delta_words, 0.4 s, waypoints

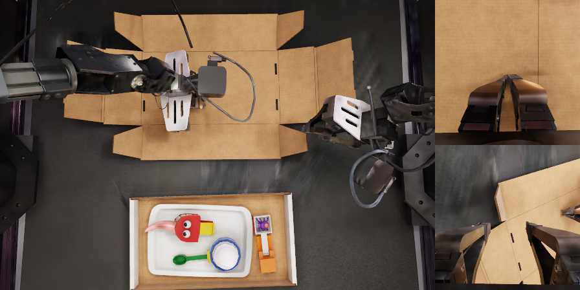R 181 615 95, -53 85 -7, -83 -50 23, 40. L -35 701 174, 42 91 1, 2 0 -100, 0. Camera 717, 0 99 12, 100 0 0

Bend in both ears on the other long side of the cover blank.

R left 7 down 25 near 6 tipaway 4 ccw 9 open 5 L left 4 down 2 near 5 cw 1 tipleft 1
